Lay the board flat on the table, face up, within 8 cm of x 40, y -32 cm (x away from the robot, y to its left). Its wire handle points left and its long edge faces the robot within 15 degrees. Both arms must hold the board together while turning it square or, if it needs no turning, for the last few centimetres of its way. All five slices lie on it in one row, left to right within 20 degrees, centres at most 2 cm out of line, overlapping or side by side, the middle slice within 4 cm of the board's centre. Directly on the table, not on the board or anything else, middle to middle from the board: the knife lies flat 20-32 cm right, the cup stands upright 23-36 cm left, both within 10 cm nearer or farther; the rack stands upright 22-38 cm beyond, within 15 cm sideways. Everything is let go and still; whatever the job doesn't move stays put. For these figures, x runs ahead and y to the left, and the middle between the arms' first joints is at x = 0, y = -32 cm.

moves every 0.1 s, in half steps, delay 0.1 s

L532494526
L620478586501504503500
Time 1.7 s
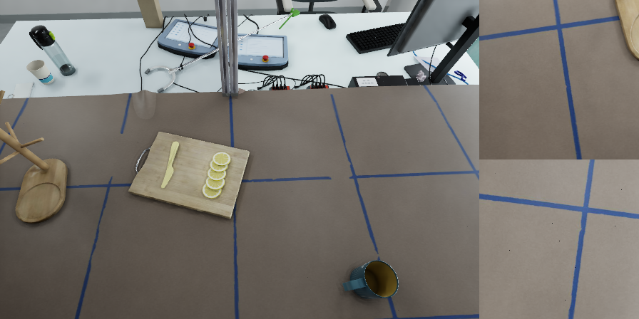C559 R690644313501600495599500517088 L286635284495600497599504488088

L749458652502508501500
L735460639502508501500
L690468606502508501500
L772462611501510498500
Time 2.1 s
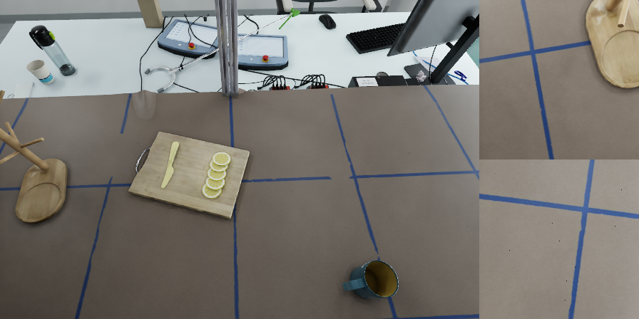C559 R690644313501600495599500517088 L302632295494600497599505486088

L716470580501508498500
L820458585502510496500
L757466560502506496500
L802460544502508494500
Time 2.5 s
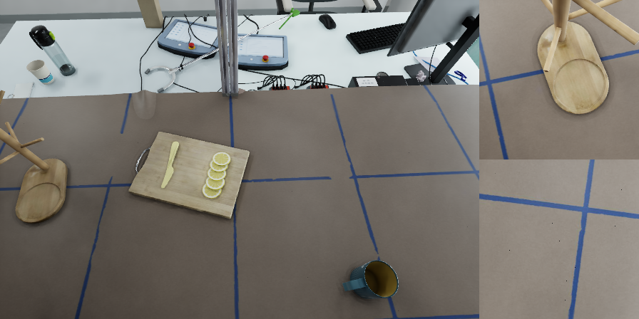C559 R690644313501600495599500517088 L335628308495600498598505482088

L728470524502506494500
L705472512500504494500
L638480505
L589488500
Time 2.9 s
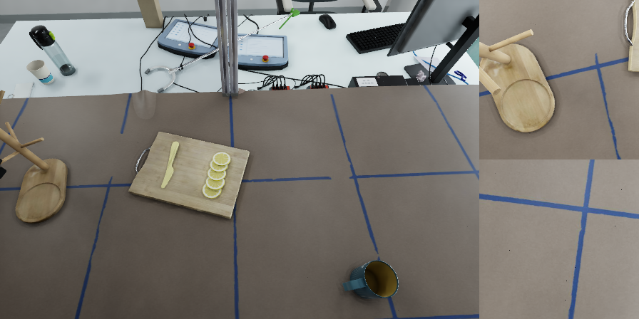C559 R690644313501600495599500517088 L365624313497600499598503480088

L550492499
L526496500
L513498499
L506498500
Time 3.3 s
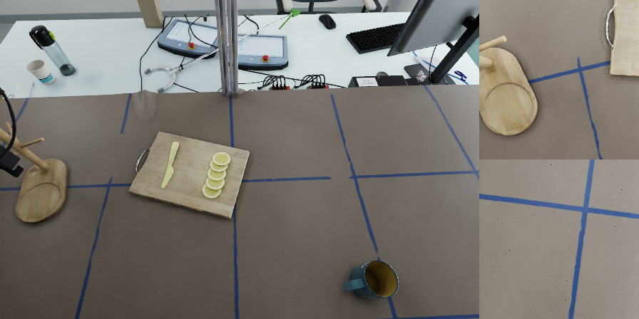C559 R690644313501600495599500517088 L373623313498600498598501479088

L504500500
hold
hold
hold
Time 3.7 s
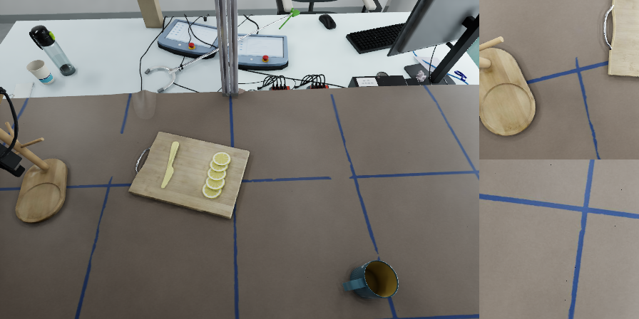C559 R690644313501600495599500517088 L374623313498600498598501479088

L518506514
L576524546502504501500
L661546583502506501500
L749566610503510499500
L721556593503508499500
L766560589501508498500
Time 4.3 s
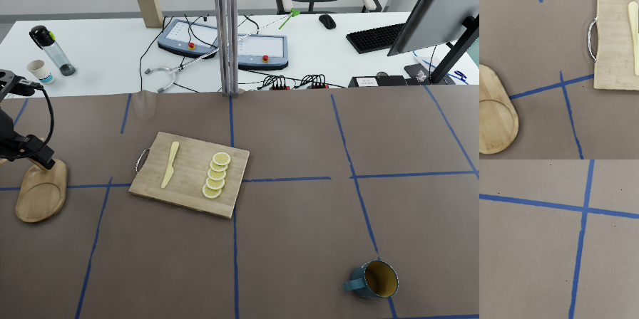C559 R690644313501600495599500517088 L385626319498600499597502478088

L698542559
L717540550501506498500
L688532536
L642522523
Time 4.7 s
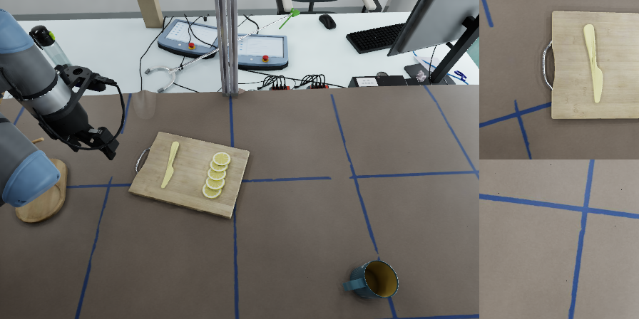C559 R690644313501600495599500517088 L416633330499600500597501474088

L593514514
L551508508
L524504504
L512504503
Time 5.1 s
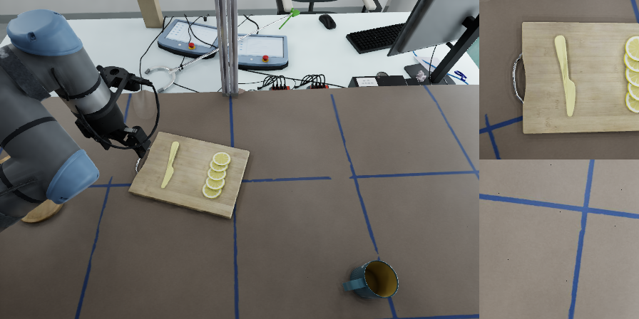C559 R690644313501600495599500517088 L430635332499600500596501473088

L504502502
hold
hold
hold
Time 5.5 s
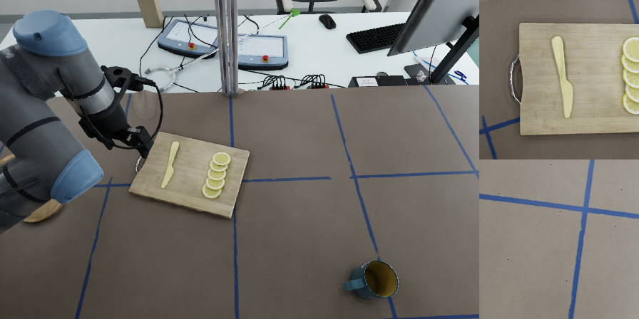C559 R690644313501600495599500517088 L431635332499600500596501473088

hold
L498508506
L495528524
L489558547
L481594572
L472626594
L458654608
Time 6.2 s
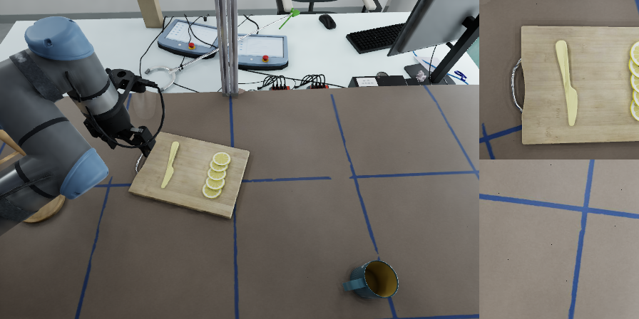C559 R690644313501600495599500517088 L430641337499600500596501473088

L444672611
L431680606
L422676591
L420662575
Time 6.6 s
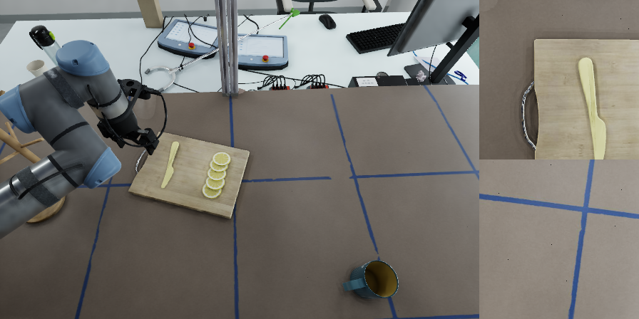C559 R690644313501600495599500517088 L424661350499600500596501473088

L425638556
L441604539
L460568523
L478538512
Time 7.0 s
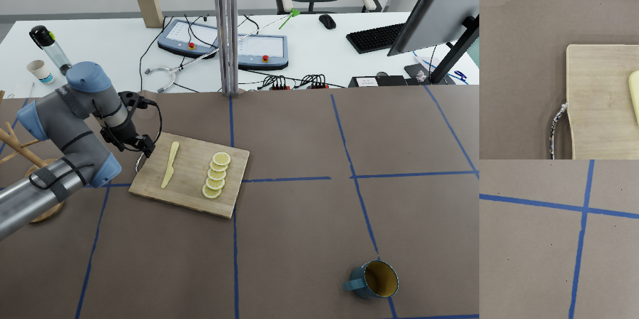C559 R690644313501600495599500517088 L415678358499600500596501473088

L489520506
L497508503
L499504502
hold
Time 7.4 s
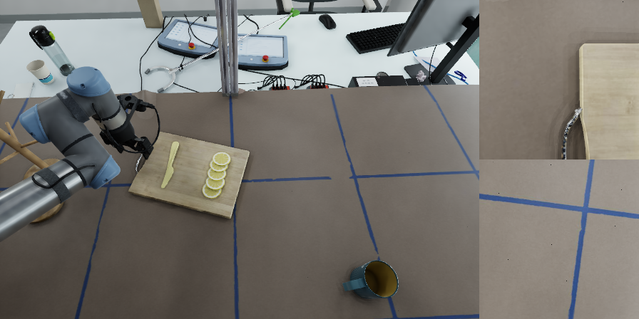C559 R690644313501600495599500517088 L413682359499600500596501473088

hold
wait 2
R493500508
R473504528499502497500
R441508560
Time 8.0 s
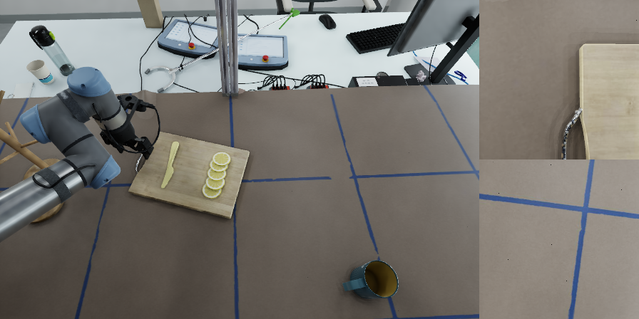C559 R690644313501600495599500517088 L413682359499600500596501473088

R397516598499504493500
R346522634499506491500
R286528663500508489500
R318524633501506492500
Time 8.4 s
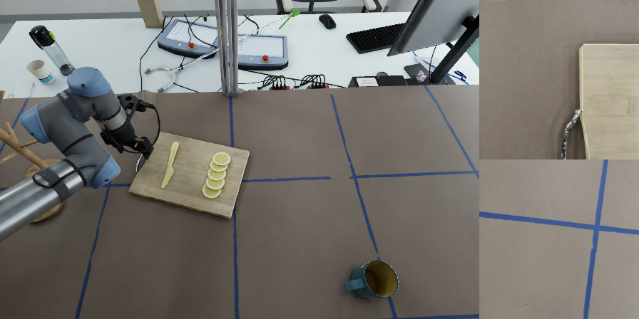C559 R679645323503600494599497515088 L413682359499600500596501473088

R269528641501508492500
R323522600500506494500
R260526611503508493500
R311520581502506494500
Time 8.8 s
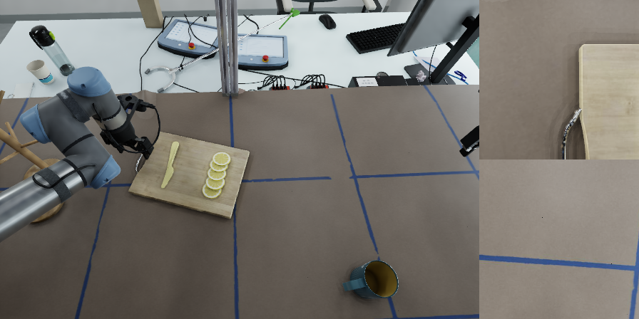C559 R655648340507600495599494512088 L413682359499600500596501473088

R234524590502506494500
R290518565502506496500
R206520568503508497500
R267514547503506497500
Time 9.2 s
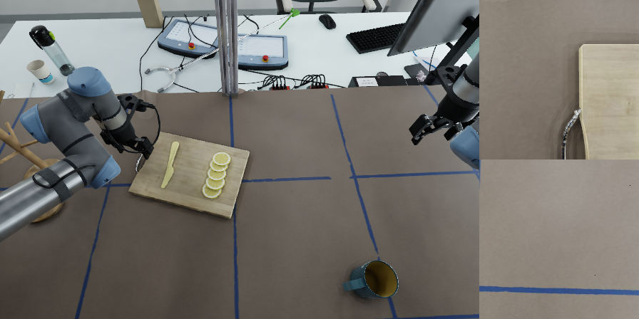C559 R628651350509599495599492510088 L413682359499600500596501473088

R184514539505508498500
R251510523504506500500
R171506508504508500500
R243504501504506502500
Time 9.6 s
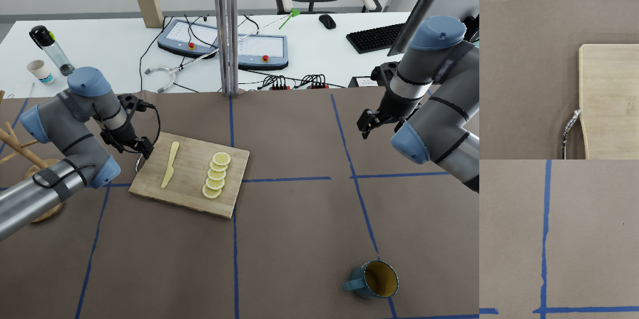C559 R595653356510599497599491506088 L413682359499600500596501473088

R168496477503510503500
R242494477503508503500
R175484449505510504500
R249484454503508503500
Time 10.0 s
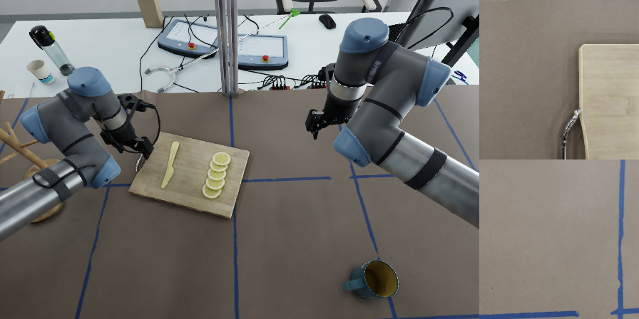C559 R560653355509600498600491503088 L413682359499600500596501473088

R191472426504510506500
R264476438502508505500
R218462408501510507500
R286470426502508505500
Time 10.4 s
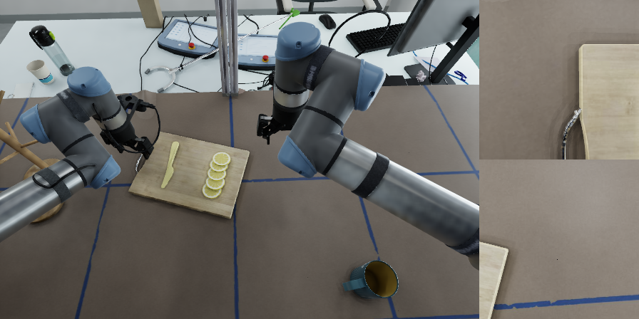C559 R527650348507600499600493499088 L413682359499600500596501473088

R251456400501510507500
R312464421502506505500
R289454403501508507500
R288446394501508507500
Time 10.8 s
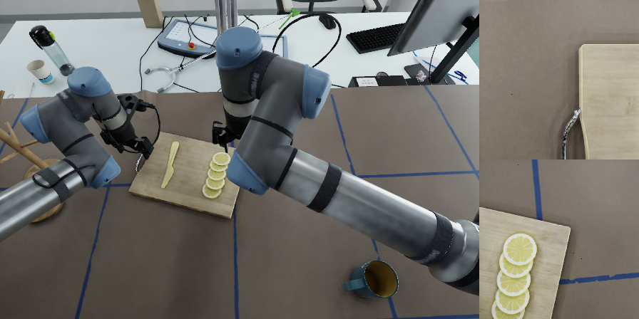C559 R500646338504600500600496495088 L413682359499600500596501473088

R297446393499508508500
R334452408500508506500
R386466436498506504500
R432478459
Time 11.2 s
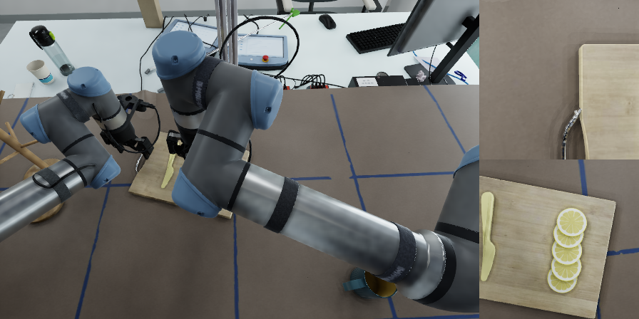C559 R477640327501600500600499492088 L413682359499600500596501473088

R463488479
R483494489
R492498494
R495498496
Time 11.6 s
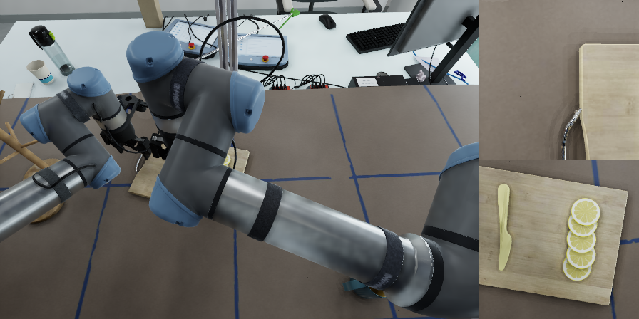C559 R471638323501600500600499491088 L413682359499600500596501473088

R497500497
hold
hold
hold
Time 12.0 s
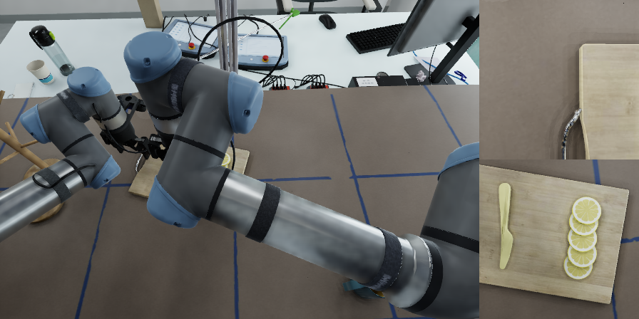C559 R470638323501600500600499491088 L413682359499600500596501473088

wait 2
R504514500502494501500
R516550493500482500500
R535604484500462500500
R558660470500442500500
R580704457500426500500
R597730447500416500500
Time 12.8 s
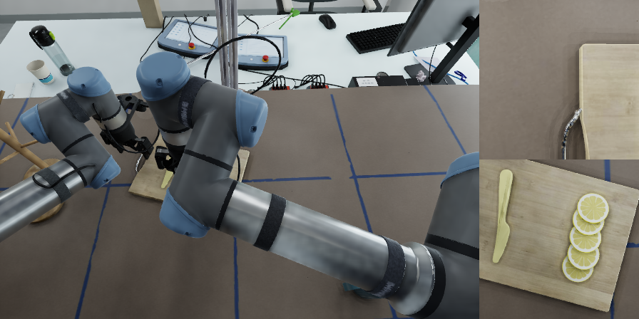C559 R473648321500600500600500504088 L413682359499600500596501473088

R581684455500434500500
R585676451500434500500
R580656453500442500500
R569628459500452500500
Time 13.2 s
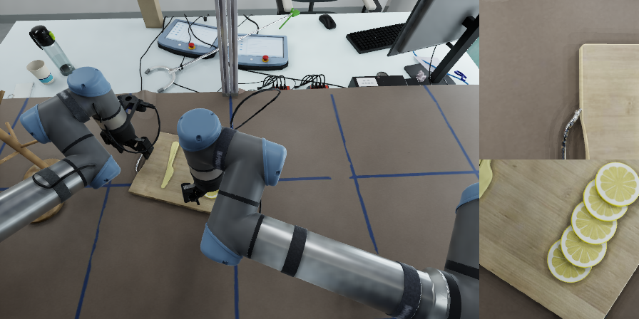C559 R483671315500600500594500534088 L413682359499600500596501473088

R551592469500466500500
R536558480500478500500
R522532489500488500500
R513518495
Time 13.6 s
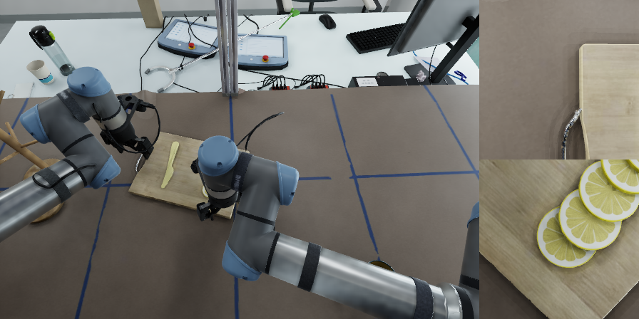C559 R489683311500600500587500549088 L413682359499600500596501473088

R508510497
R504506500
R504504500
hold
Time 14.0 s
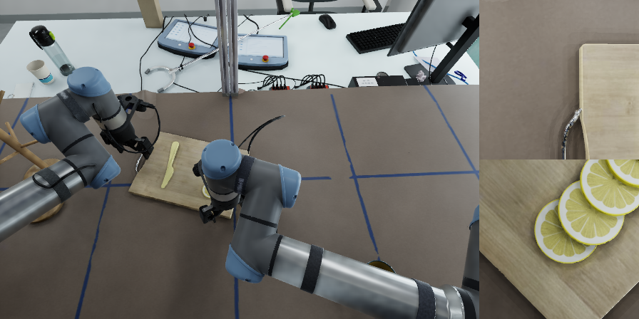C559 R490685311500600500586500551088 L413682359499600500596501473088

hold
hold
hold
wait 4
R497500501 L500502500501498498460
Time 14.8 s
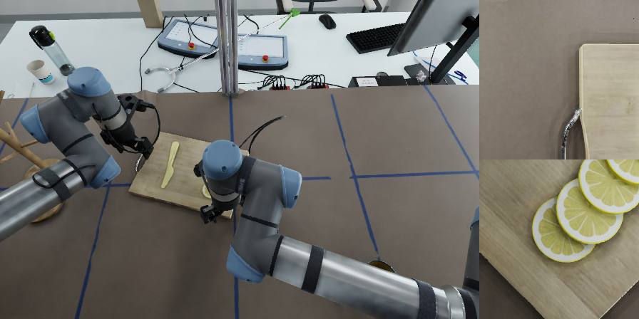C559 R491685311500600500586500551088 L413682359499600500596501473088

R497500503 L500504500501498498460
R497502503 L500504500501498498460
R496504505 L498506499
R496504505 L498506499500500500460
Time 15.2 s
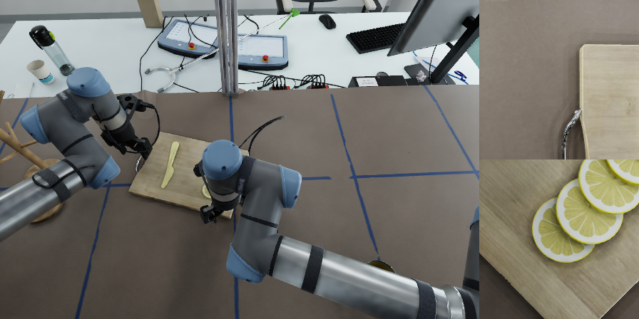C559 R490685311500600500586500551088 L413682359500600500596500474068

R496504505 L498508499500500500461
R496504505 L501508498500500500472
R495506507 L501508498500500500472
R497506507 L503508499500500500481
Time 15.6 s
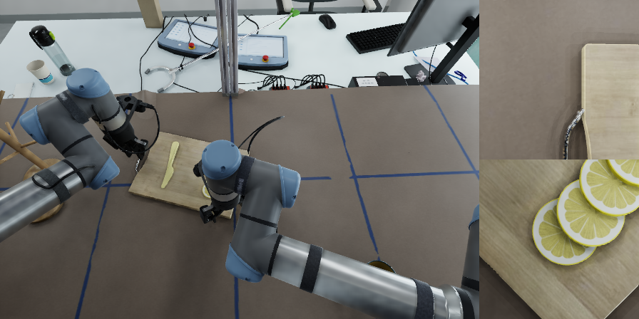C559 R490686311500600500586500551088 L413683359500600500597500474032

R497506507 L503508499500500500495
R497504507 L503508499
R497504507 L503508499
R498504506 L504506502
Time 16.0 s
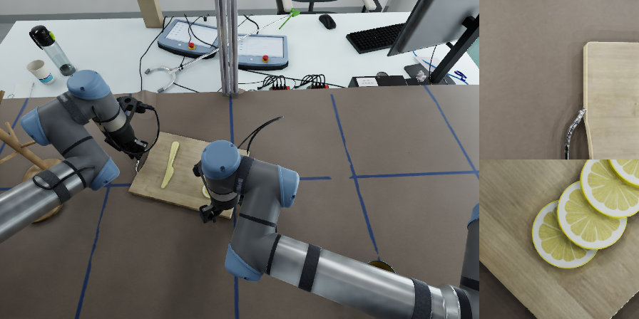C559 R490687312500600500586500551088 L413684359500600500597500474020

R498504506 L504506502
R498504504 L504504502
R498504504 L504504500
R498504504 L504504500
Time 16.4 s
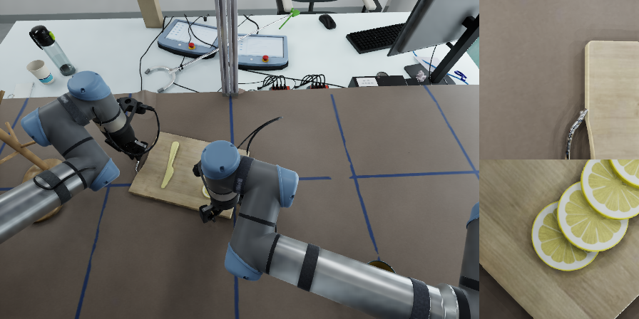C559 R490687312500600500586500551088 L412685359500600500597500474020

R499504502 L504504500
R499504502 L504504500
R499504502 L504504500
R499504502 L506504500
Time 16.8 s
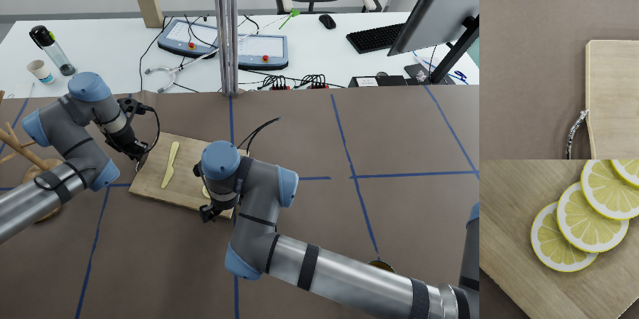C559 R490688312500600500586500551088 L412685359500600500597500474020

R499506502 L506506500
R499506502 L506506502
R497506501 L504506502
R497506501 L504504502
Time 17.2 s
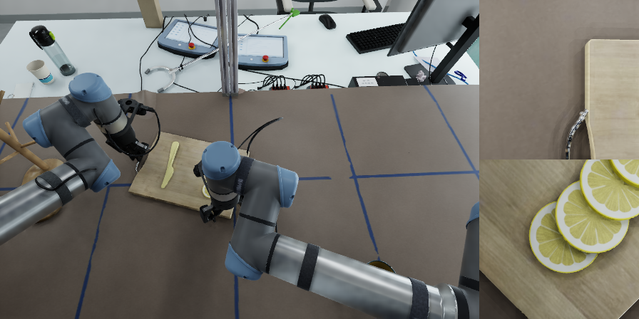C559 R490688312500600500586500550088 L413686359500600500597500474020

R498506499 L504504502
R498506499 L503504499
R498506499 L503504499
R498506499 L503504499
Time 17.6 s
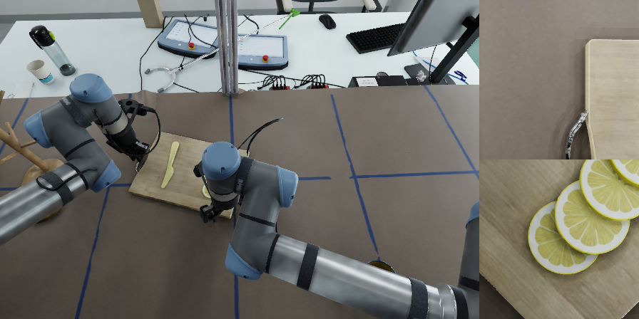C559 R490689312500600500586500550088 L413687359500600500597500474020

R498506499 L502504501
R498506499 L502504501
R498506499 L502504501
R498506499 L502504501
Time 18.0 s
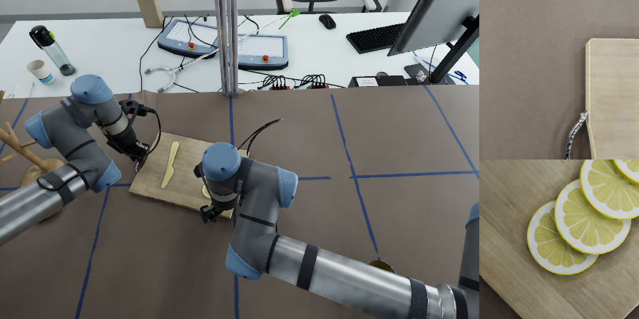C559 R490690312500600500586500550088 L413687359500600500597500474020

R498506499 L502504501
R498506499 L502506501
R498506499 L502506501
R498504499 L503504499
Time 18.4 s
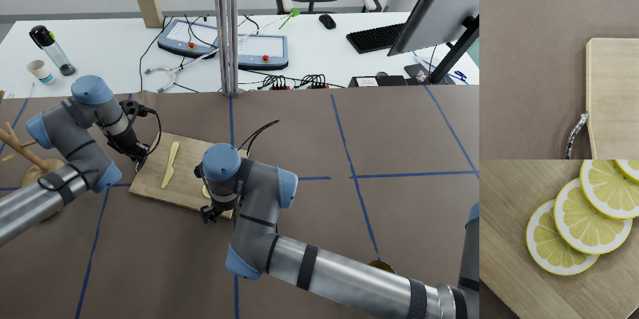C559 R490690312500600500586500550088 L413688359500600500597500474020

R496502498
hold
hold
hold
R497500501500500500492 L502498501500500500480
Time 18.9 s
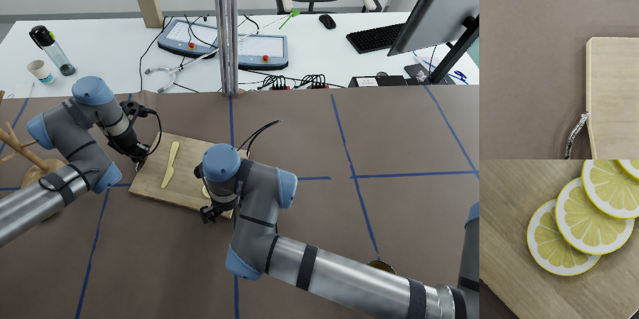C559 R490691312500600500586500550088 L413688359500600500597500474020

R498496504500500500492 L502498501500500500480
R498494506500500500486 L502498501500500500480
R497492507500500500486
R497492507500500500487 L497498501500500500492
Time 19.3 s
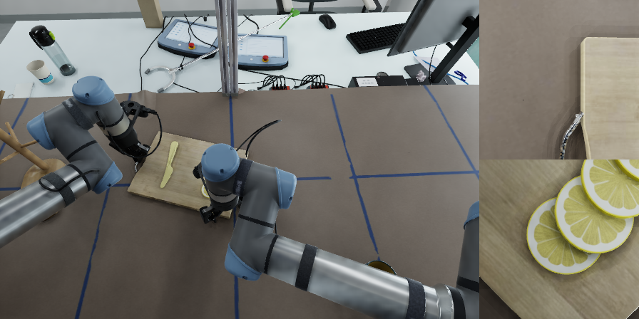C559 R489690312500600500586500551080 L413688359500600500597500474008

R499490508500500500488 L497498501500500500494
R501490509500500500487 L497498501500500500494
R501490509500500500488 L497498501500500500494
R501492507500500500493
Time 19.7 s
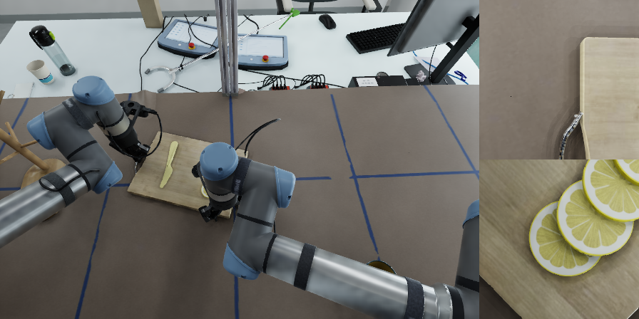C559 R488690313500600500586500551069 L413688359500600500597500474007

R500490506500502500488 L497496501
R499490508500500500491
R498490510500502500487
R497488512500500500488 L501496498
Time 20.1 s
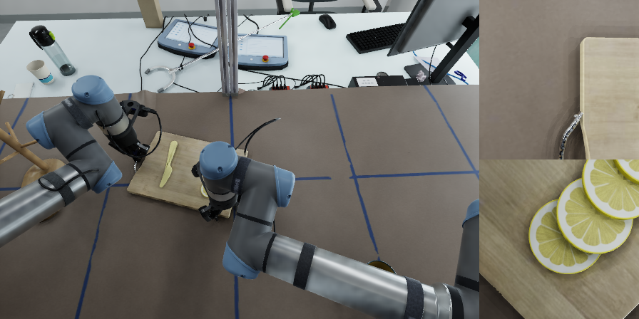C559 R488689312500600500586500551061 L413688359500600500597500474007

R497490512500500500482
R497490514502500501485 L505496498
R495488513502500501477 L505496498
R495488513502500501477 L507496499
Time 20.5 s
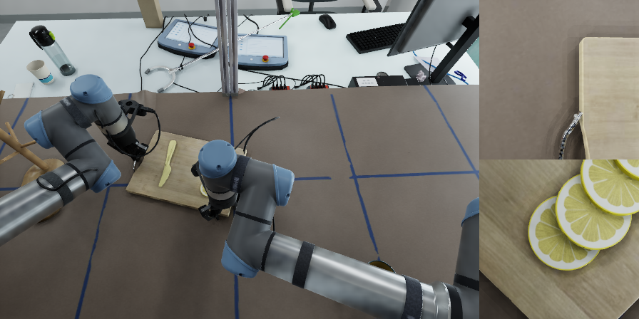C559 R488689313501600499586500551056 L412687359500600500597500474007

R495488513502500501467 L507496499
R492488514502500501467 L508496497
R495488513502500501460 L510498497
R495488513502500501460 L510498497
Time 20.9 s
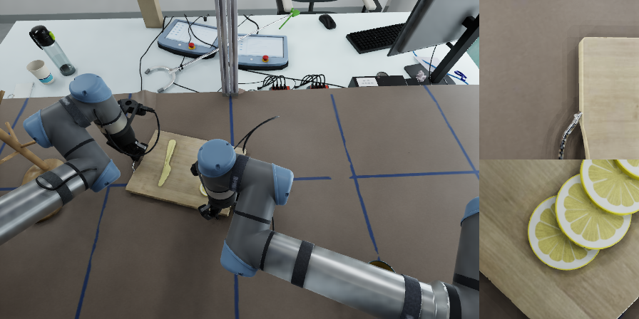C559 R488689313501600499586500551056 L412687359499600500597501475007

R495488511502500501460 L510498496
R495488511 L512498496
R495490511 L512498496
R495490511 L512498496
R495490511 L512498496
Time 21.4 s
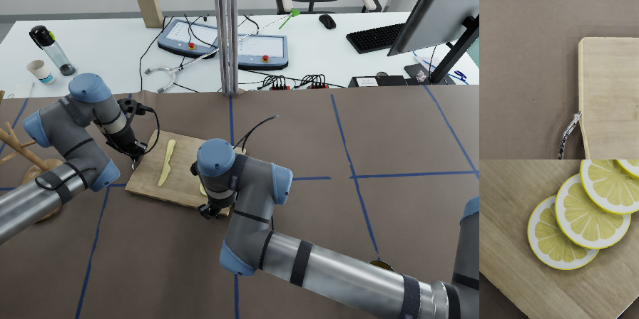C559 R488689313501600499586499550055 L412686359499600500597501475007

R494490510 L512500496
R494490510 L512500496
R494490510 L512500496
R494488510 L512500496
R495488511 L512500496
R497482507 L514496493
R500474506 L515492491
R506472502 L519488484
R509472499503498503490 L524486479498500499493
R517478494 L529488471
R524482488501496503490 L534494464498498499493
